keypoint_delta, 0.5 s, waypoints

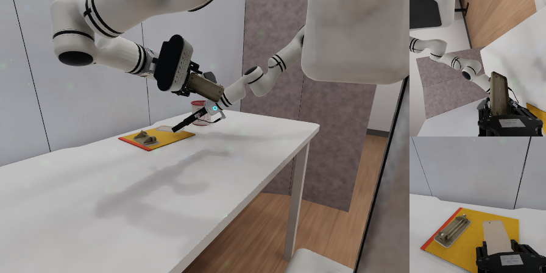R -95 254 863, -79 56 26, 31 -1 95, 53. L -29 68 660, 52 27 81, -34 94 -10, 47. Camera 287, 0 32 95, 100 0 0

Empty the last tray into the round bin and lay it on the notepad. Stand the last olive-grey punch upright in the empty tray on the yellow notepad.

R501512499512499538487500461 L500500500515459505486541496
